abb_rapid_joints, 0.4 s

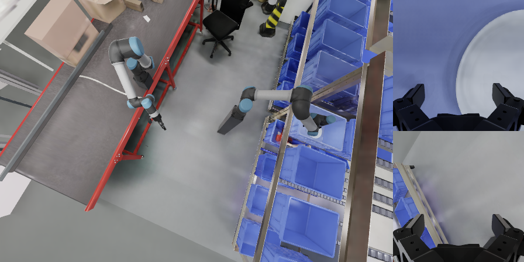R joints -145 -65 104 -164 -79 74, 472 -41 329, 35 49 -80, -46 -65 -60, 85. L joints -88 -32 68 -133 -90 -90, -166 1398 87, -1 11 -99, -4 99 11, 85. Camera 607 346 1514, -18 -7 -98, -38 93 0
T_ROB_R: MoveAbsJ [-144.7,-64.7,103.7,-164.5,-78.6,74.1], vmax, fine, tool0;
T_ROB_R: g_MoveTo 84.7;
T_ROB_L: MoveAbsJ [-88.0,-31.7,68.1,-132.7,-89.8,-89.9], vmax, fine, tool0;
T_ROB_L: g_MoveTo 84.8;

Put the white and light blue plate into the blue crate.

T_ROB_R: g_MoveTo 85.0;
T_ROB_L: MoveAbsJ [-87.9,-39.3,72.2,-130.5,-90.0,-89.9], vmax, fine, tool0;
T_ROB_L: g_MoveTo 85.0;
